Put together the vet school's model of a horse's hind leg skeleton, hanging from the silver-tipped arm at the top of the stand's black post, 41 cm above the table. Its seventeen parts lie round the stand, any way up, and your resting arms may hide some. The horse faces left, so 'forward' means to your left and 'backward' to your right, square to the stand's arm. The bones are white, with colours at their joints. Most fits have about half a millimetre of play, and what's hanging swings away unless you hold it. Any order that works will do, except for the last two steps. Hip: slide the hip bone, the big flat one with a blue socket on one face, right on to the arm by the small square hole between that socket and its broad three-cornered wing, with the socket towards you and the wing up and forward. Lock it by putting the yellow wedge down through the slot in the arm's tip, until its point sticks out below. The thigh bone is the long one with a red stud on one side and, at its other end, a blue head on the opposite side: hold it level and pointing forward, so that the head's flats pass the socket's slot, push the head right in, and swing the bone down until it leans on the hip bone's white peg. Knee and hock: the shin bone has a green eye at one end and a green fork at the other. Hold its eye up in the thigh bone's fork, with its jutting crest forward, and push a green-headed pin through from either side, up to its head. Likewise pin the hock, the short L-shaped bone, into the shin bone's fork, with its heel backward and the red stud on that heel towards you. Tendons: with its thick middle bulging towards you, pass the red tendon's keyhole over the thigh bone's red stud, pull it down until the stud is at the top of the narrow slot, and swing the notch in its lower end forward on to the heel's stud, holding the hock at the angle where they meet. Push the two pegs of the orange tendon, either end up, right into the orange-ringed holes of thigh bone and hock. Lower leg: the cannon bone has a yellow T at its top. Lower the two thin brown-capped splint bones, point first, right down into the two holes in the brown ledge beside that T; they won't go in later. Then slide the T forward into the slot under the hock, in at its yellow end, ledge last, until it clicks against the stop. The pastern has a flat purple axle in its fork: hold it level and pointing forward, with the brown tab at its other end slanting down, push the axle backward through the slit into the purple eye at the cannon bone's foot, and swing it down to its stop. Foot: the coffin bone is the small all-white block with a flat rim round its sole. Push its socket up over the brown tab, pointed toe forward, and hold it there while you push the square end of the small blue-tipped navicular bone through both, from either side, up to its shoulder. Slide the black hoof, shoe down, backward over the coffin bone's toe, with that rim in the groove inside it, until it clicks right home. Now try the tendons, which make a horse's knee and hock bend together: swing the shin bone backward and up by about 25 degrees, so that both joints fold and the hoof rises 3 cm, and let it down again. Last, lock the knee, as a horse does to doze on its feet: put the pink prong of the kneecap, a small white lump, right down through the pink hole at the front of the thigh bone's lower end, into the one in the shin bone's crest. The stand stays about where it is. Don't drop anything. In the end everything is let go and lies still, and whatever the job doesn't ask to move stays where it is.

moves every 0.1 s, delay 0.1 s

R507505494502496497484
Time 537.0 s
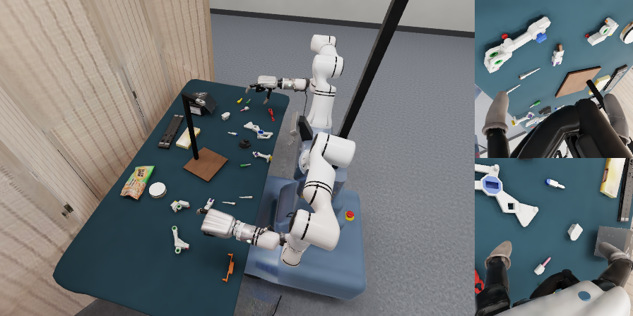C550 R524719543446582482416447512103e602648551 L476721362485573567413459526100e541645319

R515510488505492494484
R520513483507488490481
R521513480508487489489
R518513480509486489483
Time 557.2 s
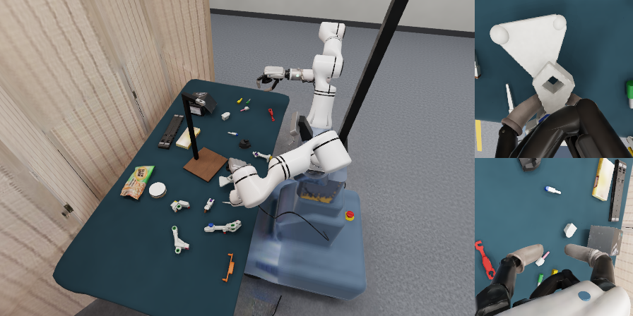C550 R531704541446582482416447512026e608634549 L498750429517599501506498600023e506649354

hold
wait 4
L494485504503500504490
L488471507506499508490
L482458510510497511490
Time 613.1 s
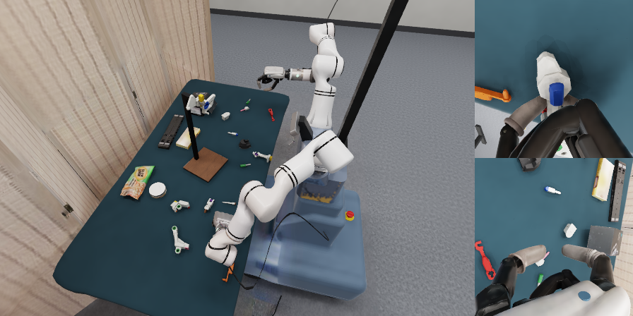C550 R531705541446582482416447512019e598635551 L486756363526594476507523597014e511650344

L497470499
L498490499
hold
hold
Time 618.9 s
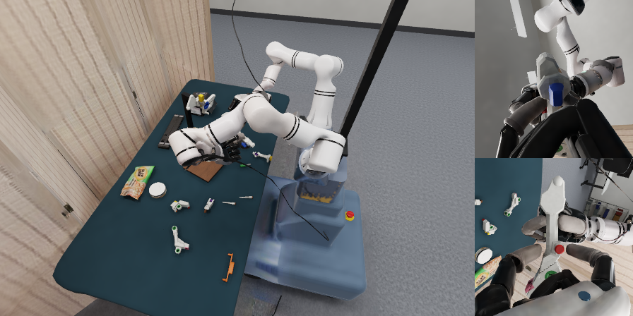C550 R499663423456546423500414448030e545653531 L504667417559471576489590543014e511606379

R497502496
R498501498499500500465
R499500499499500500465
R500500500500500500482
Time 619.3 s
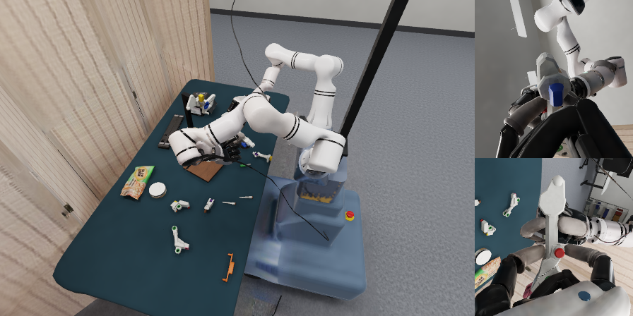C550 R498664421456546423500414449024e544654530 L504667417559471576489590543015e511606379

R500500500500500500482
R500500500500500500482
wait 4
L500500500500500500519
L500500500500500500519
L500500500500500500513
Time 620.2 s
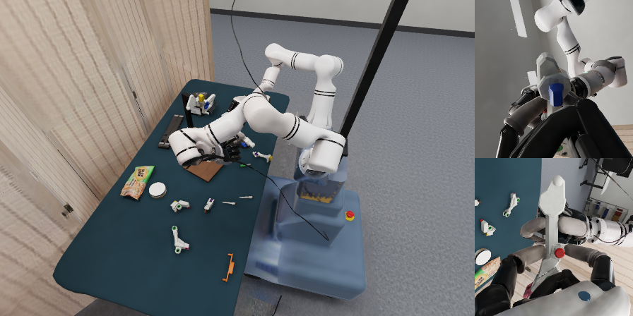C550 R498664422456546423500414449023e544654530 L504667417559471576489590543017e511606379

hold
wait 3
L497502496
L493504491
L490505487
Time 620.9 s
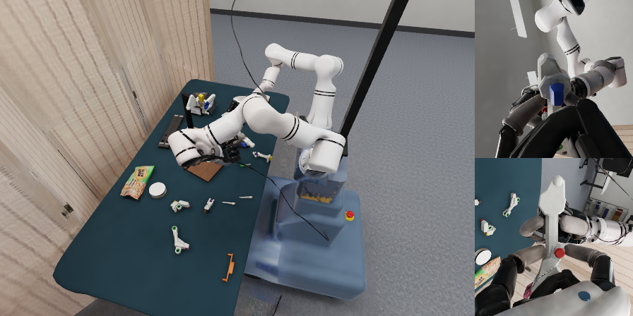C550 R498664422456546423500414449023e544654530 L503668416559471575489590543021e510607379

L490505487
L491504489
L495502494
L496502495
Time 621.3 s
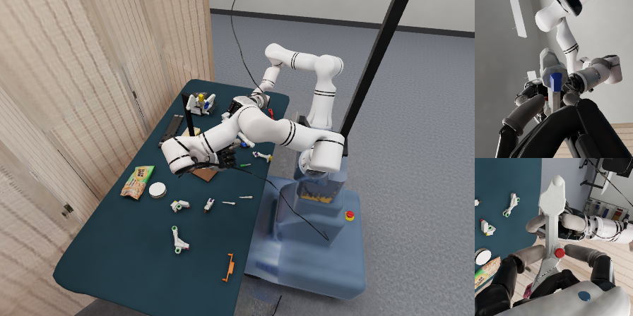C550 R498664422456546423500414449023e544654530 L499669411559471576489590543021e508612376

L496502495
L495502495
L496502495
L496502495
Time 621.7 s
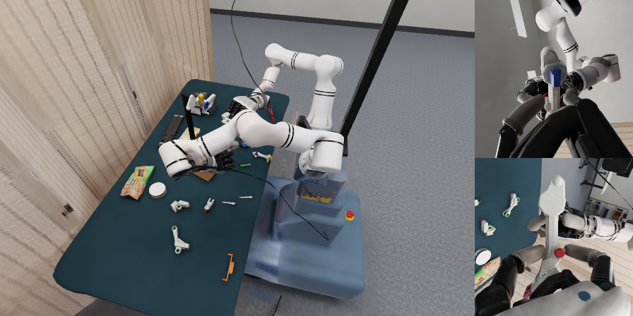C550 R498664421456546423500414449023e544654530 L498670409559471576489590543021e506615374

L496502495
L496501496
L498501498
hold
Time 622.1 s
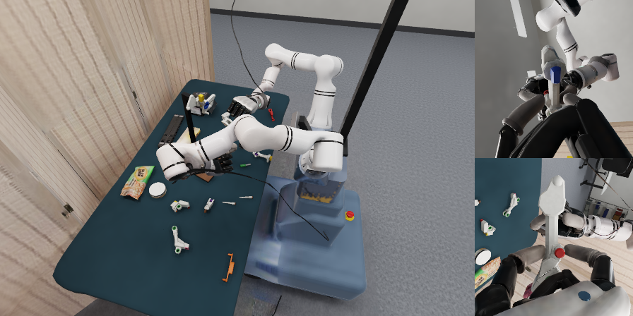C550 R498664421456546423500414449023e544654530 L496671407559471576489590543021e505617372

hold
hold
R499509497502498495490 L500509491499500505500
R498518494505496490490 L501518482498500511500
R495527493508496486490 L501526474497498515500
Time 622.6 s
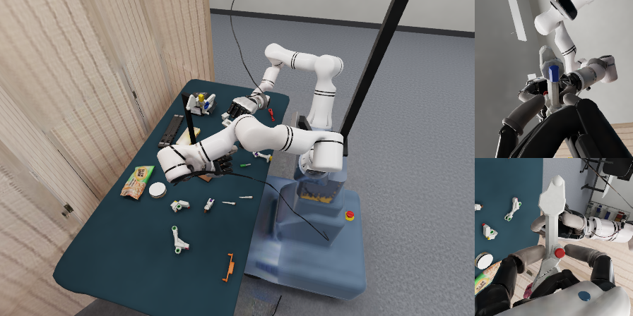C550 R498666420460549423497415447023e543653529 L497673405561474575485589543021e506616372

R495529494508495484490 L501529472497498518500
R495530496509495483490 L502529472496497518500
R494529497509497484490 L503527474496497518500
R493528499509498484490e497491497 L503526476496497519500
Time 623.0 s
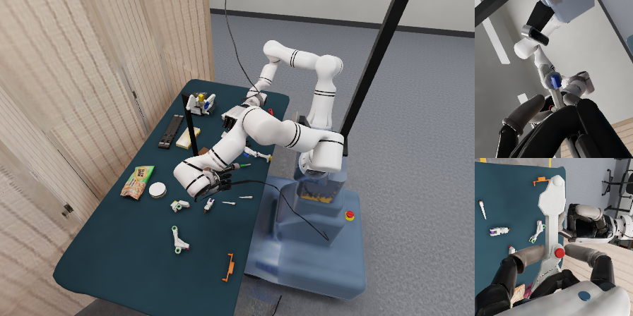C550 R497678418479565427483424438023e541648527 L498685394565493576463584540021e511607369

R494528500509498483490e497490497 L503525477496497519500
R493525503509499484490 L502522479497497518500
R494523503510499483490 L502521480497497518500
R492522505510501483490 L502519482497497518500
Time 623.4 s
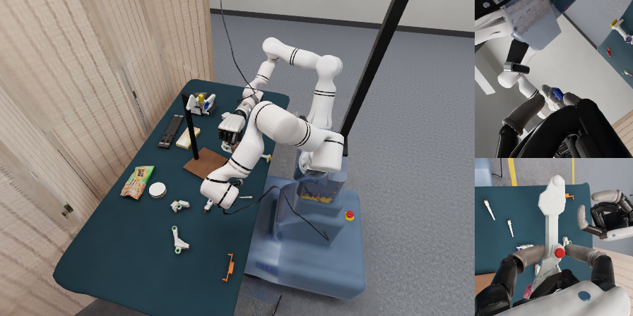C550 R496689417500576435467438428023e539643524 L500696385563514576441572536021e518600363

R491520506510502484490 L501517483497497518500
R490519508511503484490 L500515484498497518500
R489517508512503485490 L500514485498496518500
R488513509513504487490 L499512486498496518500
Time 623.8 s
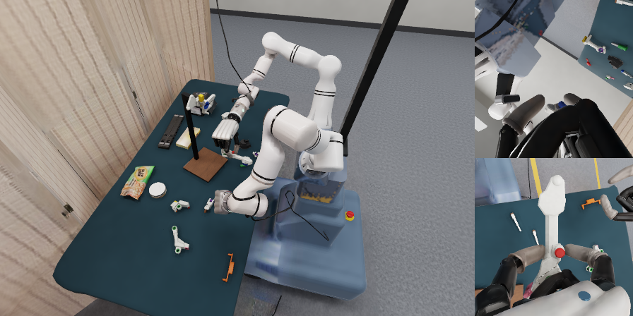C550 R493697419519582446452459422023e536635519 L501703378556534575423554533021e525597354

R487511510514505488490e497473483 L498510487498496517500
R485507510515506490490 L496508487498496517500
R484506511517506492490 L495506489499496517500
R484504512518507495490 L494504490499496518500
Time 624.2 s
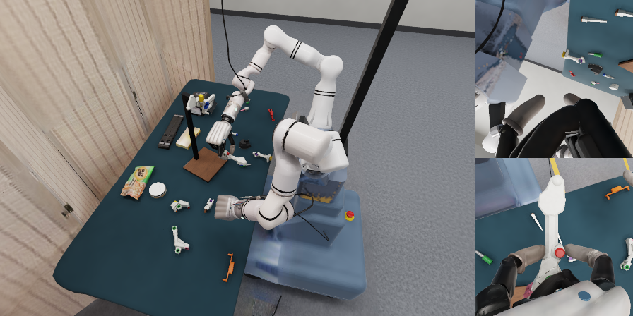C550 R489701423532586460441485421023e535623511 L500708372544551574411533530021e529599346

R483503513519507499490 L494503490499496517500
R485507515518510500490 L492502491499496517500
R485512516517511502490 L491501491499497518500
R489523518513515501490e495532530 L490499492499498518500
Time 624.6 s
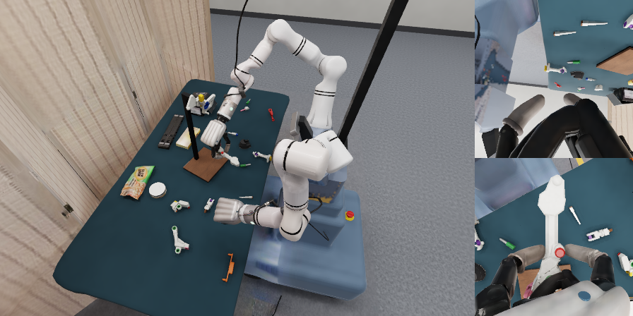C550 R483705428531593479432506427023e535614502 L496709368527564572404509527021e529607338

R492530517509518501490e490560545 L489499491499498518500
R495540521505522500490e492572538 L486498490498498518500
R493544521503523502490 L486498490498498518500
R500548514500520502490 L484496490498499518500
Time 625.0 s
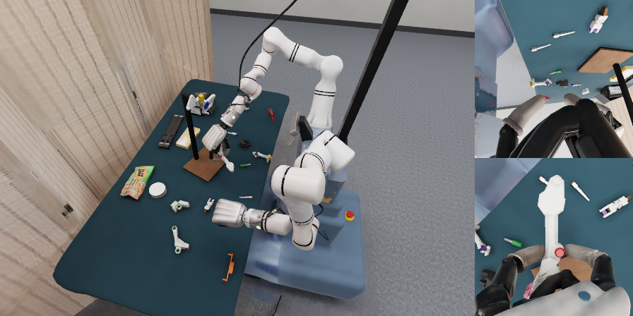C550 R482718434527595482416514448023e533633512 L491708365507571570405484526021e528618331

R505550508497519501490 L484496490499499518500
R510550503493518501490 L485497490499499516500
R512548499491517502490 L487498491499499514500
R512540496491514502490 L492499495499499508500
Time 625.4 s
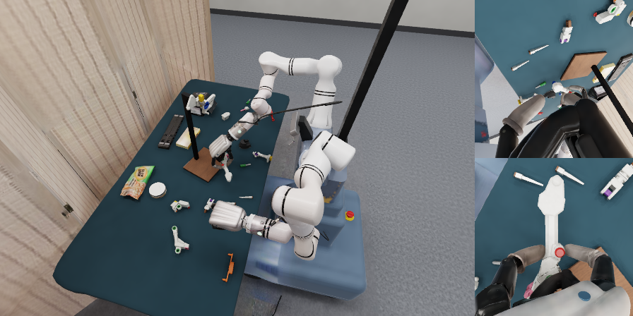C550 R484738436519593469405510471023e536660514 L485707361489573568411462526021e530630326

R511533494491511502490 L498500499
R505527498495506501490
R502525501
R499516502e500503495
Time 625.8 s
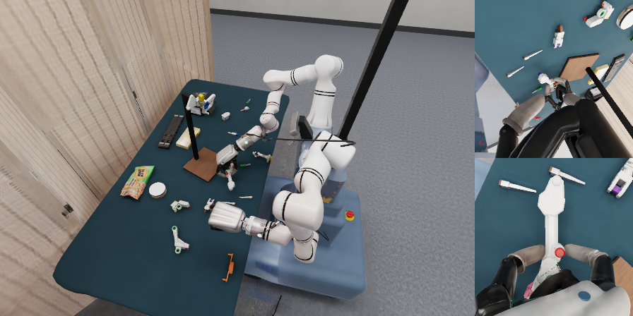C550 R488751434513590458402506482023e544677512 L483707360485573567413459526021e530633325

R500511501e498500496
R499505501
R498502501
hold
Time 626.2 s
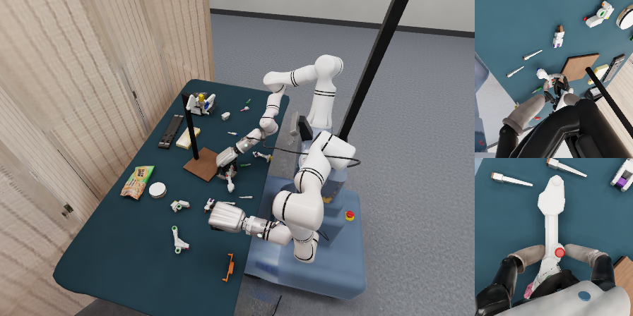C550 R488754434513590458402506483023e544678511 L484707360485573567413459526021e530633325

hold
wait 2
R500504501
R500507501
R501508501499500501490
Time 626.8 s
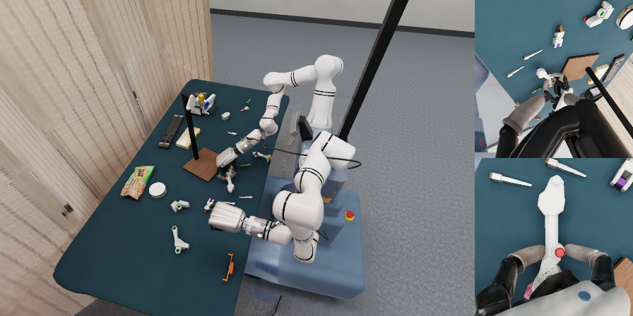C550 R487755434512590458402506483023e544679511 L484706360485573567413459526021e530633325

R500508501
R501506501e497498498
R501505501e495495497
R499504502
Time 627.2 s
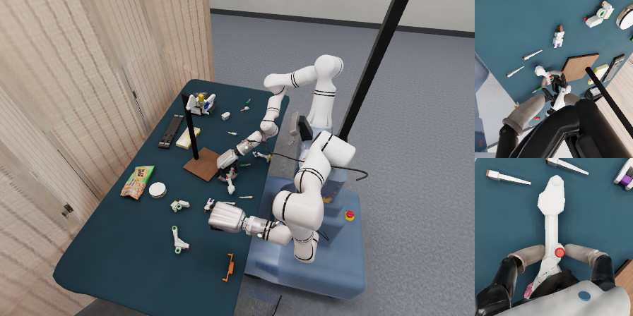C550 R488758434512589456402505483023e545680510 L484706360485573567413459526021e530633325

R498504503
R499503500
R501502500
R501502501
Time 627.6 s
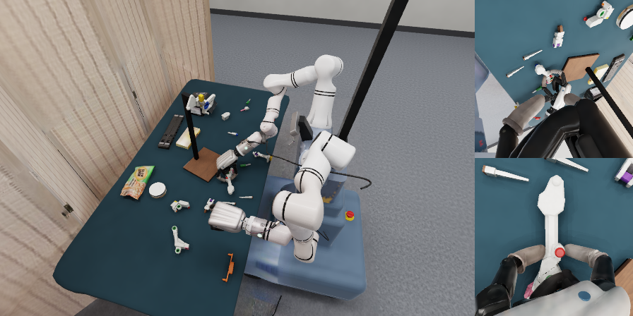C550 R487759434511590457402504483023e545680510 L484706360485573567413459526021e530633325

R501502501
R501502501
R501502501
R501502501
R501502501
R501502501
R501502501
R501502501
R501502501
R501502501
R501502501
R501502501500500499518
R501502501500500499518
R501502501500500499515
R500500501501500500505
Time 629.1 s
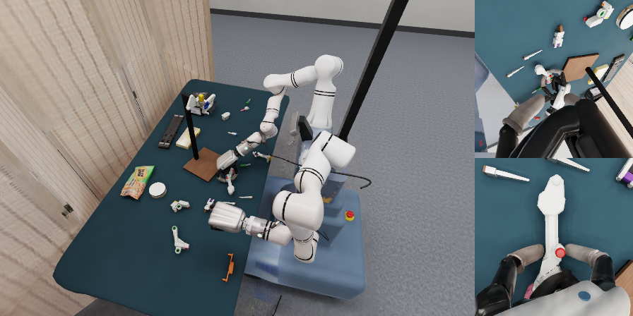C550 R488759434512590457402505482027e545680510 L484706360485573567413459526022e530633325

hold
hold
hold
R499494502
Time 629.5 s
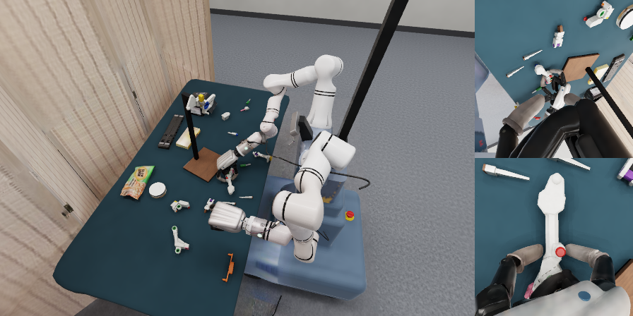C550 R488760435512590458402505483027e544679510 L484706360485573567413459526022e530633325

R498489505
R496479511
R495471515
R495480510
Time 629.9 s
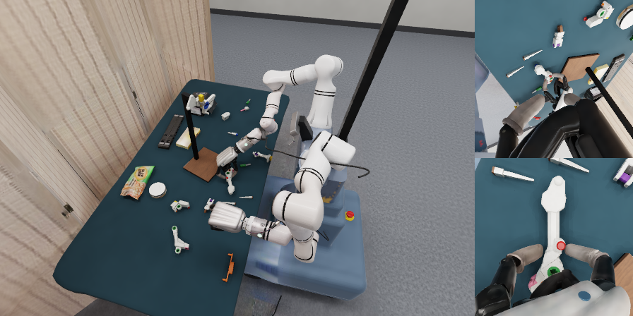C550 R488754437513590458402505482027e543676513 L484706360485573567413459526022e530633325

R496494505
hold
hold
hold
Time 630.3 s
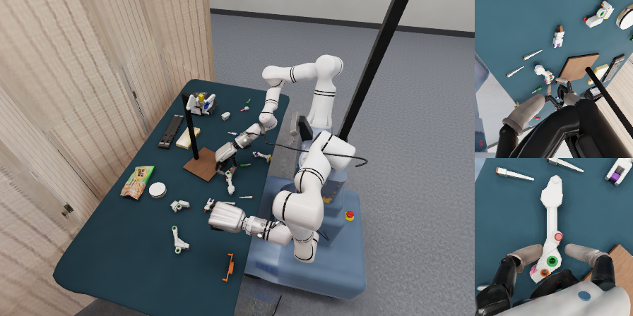C550 R486750439512590458402505482027e543673516 L484706360485573567413459526022e530633325

hold
R505494515500502502500
R509488529501503504500
R513485546502504506500
R515483552503505508500
R518485556503506508500
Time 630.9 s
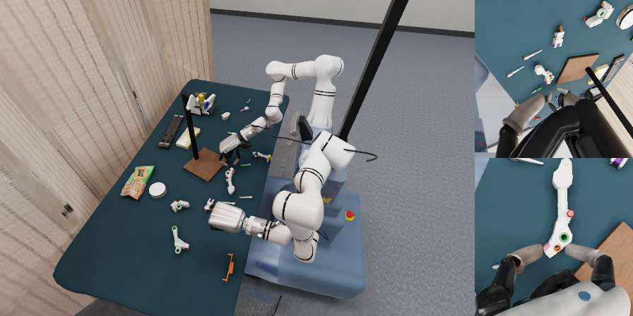C550 R491745451505591459401499486027e550672526 L484706360485573567413459526022e530633325

R519486555503505508500
R521487555503505509500
R522487554503506509500
R523487554503506509500e546485526
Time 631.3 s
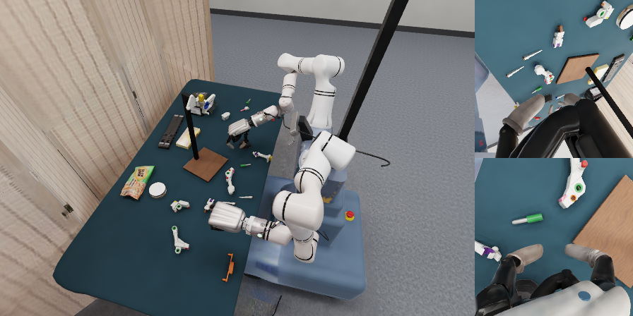C550 R499739472491592462401487492027e566669540 L484706360485573567413459526022e530633325

R523486553503505509500e546480522
R524484553504505509500
R525483551504505509500
R525481550504505509500
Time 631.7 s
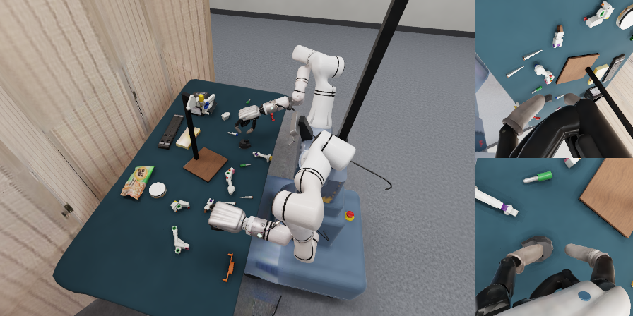C550 R508733493477591466403475500027e585661548 L484706360485573567413459526022e530633325

R525480550504505508500
R525477549504505508500
R525475548505505509500
R524473547504504509500
